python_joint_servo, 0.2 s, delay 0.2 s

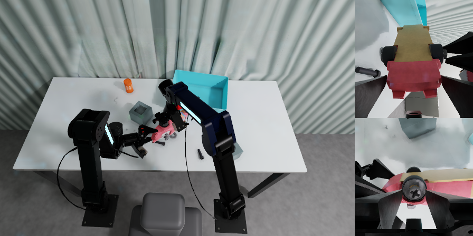R joints 33 124 105 -60 -12 172, 371 28 180, 3 27 -96, 66 -73 -18, 38. L joints -4 122 27 65 60 124, 326 81 120, 38 -89 -24, -4 -28 96, 91. Camera -142 -32 1003, 54 0 -84, 4 -100 2
right.servo_j([0.572, 2.173, 1.835, -1.052, -0.213, 3.009])
right.gripper.move(0.038)
left.servo_j([-0.066, 2.124, 0.476, 1.137, 1.039, 2.168])
left.gripper.move(0.091)

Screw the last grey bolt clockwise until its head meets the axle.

right.servo_j([0.569, 2.163, 1.825, -1.042, -0.207, 1.909])
right.gripper.move(0.039)
left.servo_j([-0.066, 2.124, 0.477, 1.137, 1.041, 2.168])
left.gripper.move(0.053)
